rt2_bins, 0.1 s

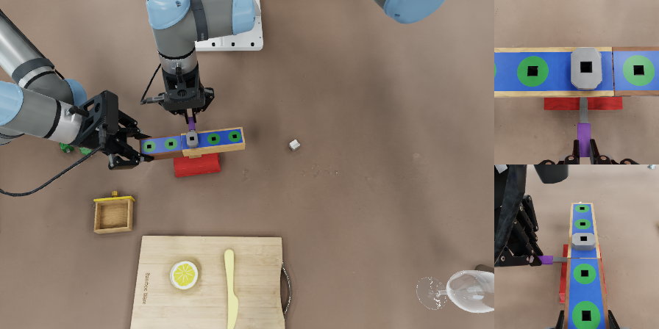R 499 -180 99, -7 64 -76, 99 11 0, 49. L 403 -85 74, 16 2 -99, 11 -99 0, 15. Camera 848 10 803, -39 5 -92, 5 100 4

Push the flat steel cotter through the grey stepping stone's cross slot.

0 128 128 128 128 128 128 231 129 128 128 128 128 128 255
